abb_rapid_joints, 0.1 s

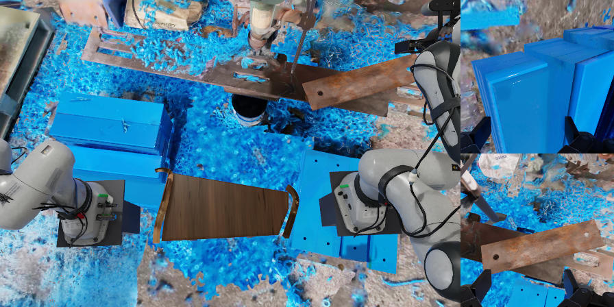R joints -6 -63 -6 -161 -1 123 -10, 343 -559 376, 44 0 -90, 0 -100 0, 89. L joints 56 76 22 -113 -83 120 78, 112 777 -293, 47 -45 -76, 80 -13 58, 90. Camera -175 -17 1163, 28 -1 -96, -4 -100 0
T_ROB_R: MoveAbsJ [-5.8,-63.2,-5.9,-160.5,-0.9,122.9,-9.6], vmax, fine, tool0;
T_ROB_R: g_MoveTo 89.1;
T_ROB_L: MoveAbsJ [56.4,76.5,21.6,-113.1,-82.9,120.3,77.9], vmax, fine, tool0;
T_ROB_L: g_MoveTo 89.6;

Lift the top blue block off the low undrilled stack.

T_ROB_L: MoveAbsJ [57.4,78.2,20.8,-111.6,-84.2,120.7,79.6], vmax, fine, tool0;
